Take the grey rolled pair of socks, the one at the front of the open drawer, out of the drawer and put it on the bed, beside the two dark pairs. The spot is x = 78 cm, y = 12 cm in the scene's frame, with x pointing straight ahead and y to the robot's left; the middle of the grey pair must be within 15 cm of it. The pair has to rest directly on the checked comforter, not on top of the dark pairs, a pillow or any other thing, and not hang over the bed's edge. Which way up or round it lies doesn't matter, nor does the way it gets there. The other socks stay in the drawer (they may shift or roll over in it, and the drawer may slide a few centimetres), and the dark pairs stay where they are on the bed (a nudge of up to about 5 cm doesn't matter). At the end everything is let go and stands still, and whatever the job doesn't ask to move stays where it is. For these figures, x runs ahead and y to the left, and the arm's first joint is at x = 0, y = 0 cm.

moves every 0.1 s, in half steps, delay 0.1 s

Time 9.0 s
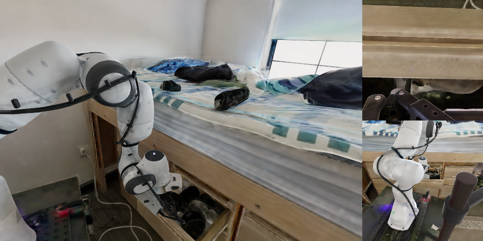C523 R495681402514598515426500567088e453521364

R502512506501508502500
R501508504501508502500
R501504504501508502500
R500500503501508502500
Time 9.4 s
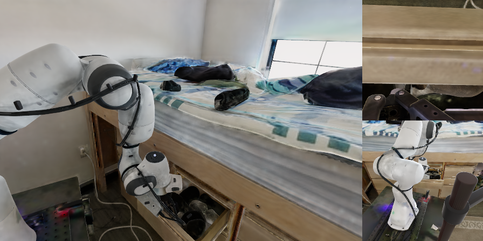C523 R495683402514598515426500568088e454523364

R500500503501508502500
R498500501501508502500
hold
R497500503
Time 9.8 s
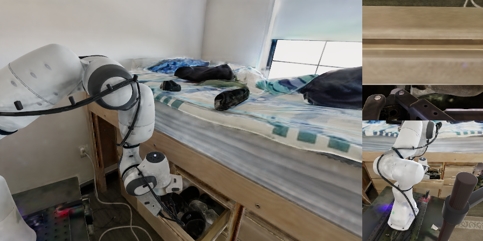C523 R496683402514598515428500569088e454523364

R498500504
R498500504
hold
hold
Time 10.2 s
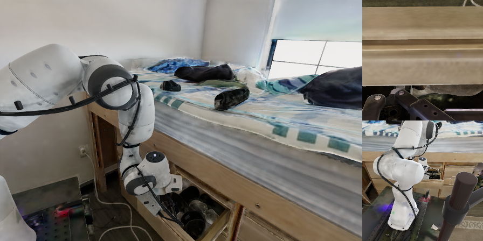C523 R495683403514598515429499570088e454523365

R500500500500500500460
R500500500500500500460
R500500500500500500460
R500500500500500500460
